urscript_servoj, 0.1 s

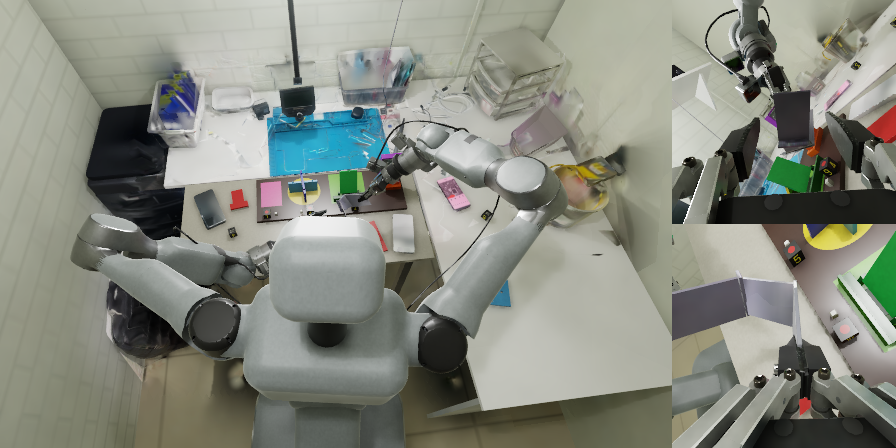R joints -122 -57 65 79 95 -25 -59, 490 -76 123, -17 60 -78, 87 -29 -41, 3. L joints 152 30 -66 -120 1 -21 -52, 389 20 160, 54 -83 12, -49 -43 -76, 57. Camera -187 -14 1140, 50 1 -87, 4 -100 1
servoj([-2.1340, -0.9931, 1.1394, 1.3855, 1.6562, -0.4367, -1.0326]) # right
rq_move(247) # right
servoj([2.6554, 0.5218, -1.1434, -2.0891, 0.0189, -0.3709, -0.9090]) # left
rq_move(111) # left

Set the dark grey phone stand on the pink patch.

servoj([-2.1291, -0.9926, 1.1385, 1.3846, 1.6572, -0.4365, -1.0349]) # right
rq_move(255) # right
servoj([2.6554, 0.5210, -1.1421, -2.0886, 0.0167, -0.3706, -0.9086]) # left
rq_move(109) # left
